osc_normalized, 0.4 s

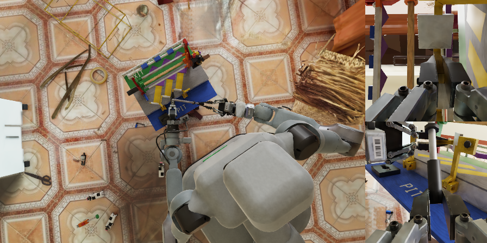R 292 -76 343, 69 72 -9, 73 -67 14, 14. L 410 22 375, 83 -56 1, 1 0 -100, 8. Camera 223 91 1533, 4 -3 -100, -56 -83 0

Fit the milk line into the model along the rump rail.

[0.000, 0.000, 0.000, 0.000, 0.000, 0.000, 1.00, -0.002, -0.001, -0.025, 0.000, 0.000, 0.000, 1.00]
